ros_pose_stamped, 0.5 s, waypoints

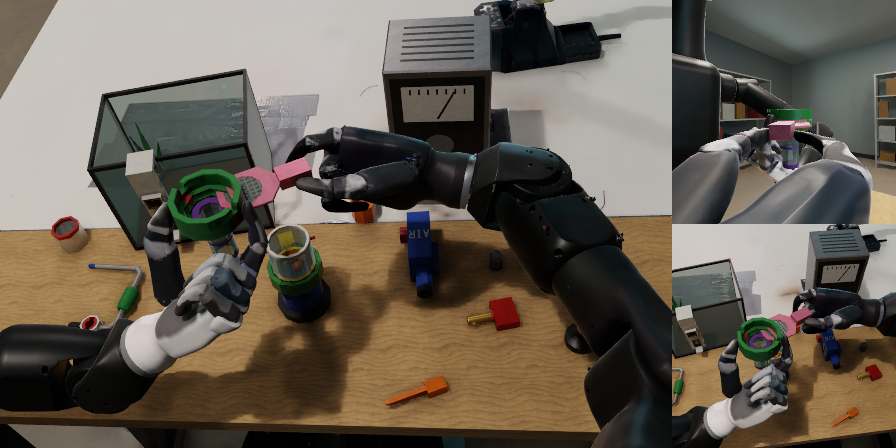R 416 -3 264, -62 65 44, 72 69 -1, 17, tips -19 78 180, -21 124 188, -26 87 129, -44 91 126, -64 96 121. L 362 62 273, 48 4 88, 10 -99 -1, 61, tips 9 84 159, 9 169 163, 19 114 109, 37 109 105, 54 114 103. Camera 12 -189 710, 60 23 -76, 19 -97 -14
right_pose: {position: {x: 0.4157, y: -0.0027, z: 0.2642}, orientation: {x: -0.210, y: -0.485, z: -0.331, w: 0.782}}
right_gripper: {position: 0.0170}
right_thumb: {thumb_x: -0.0189, thumb_y: 0.0784, thumb_z: 0.1799}
right_index: {index_x: -0.0211, index_y: 0.1238, index_z: 0.1884}
right_middle: {middle_x: -0.0263, middle_y: 0.0871, middle_z: 0.1285}
right_ring: {ring_x: -0.0438, ring_y: 0.0908, ring_z: 0.1264}
right_little: {little_x: -0.0645, little_y: 0.0960, little_z: 0.1210}
left_pose: {position: {x: 0.3615, y: 0.0624, z: 0.2730}, orientation: {x: -0.247, y: -0.006, z: -0.968, w: 0.051}}
left_gripper: {position: 0.0608}
left_thumb: {thumb_x: 0.0093, thumb_y: 0.0842, thumb_z: 0.1586}
left_index: {index_x: 0.0085, index_y: 0.1695, index_z: 0.1629}
left_middle: {middle_x: 0.0194, middle_y: 0.1142, middle_z: 0.1093}
left_ring: {ring_x: 0.0365, ring_y: 0.1093, ring_z: 0.1054}
left_little: {little_x: 0.0540, little_y: 0.1136, little_z: 0.1030}

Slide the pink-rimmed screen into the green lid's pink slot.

right_pose: {position: {x: 0.4092, y: 0.0061, z: 0.2595}, orientation: {x: -0.193, y: -0.482, z: -0.305, w: 0.798}}
right_gripper: {position: 0.0000}
right_index: {index_x: -0.0211, index_y: 0.1234, index_z: 0.1883}
left_pose: {position: {x: 0.3613, y: 0.0617, z: 0.2711}, orientation: {x: -0.248, y: -0.003, z: -0.967, w: 0.053}}
left_gripper: {position: 0.0166}
left_thumb: {thumb_x: 0.0090, thumb_y: 0.0840, thumb_z: 0.1587}
left_ring: {ring_x: 0.0365, ring_y: 0.1094, ring_z: 0.1052}
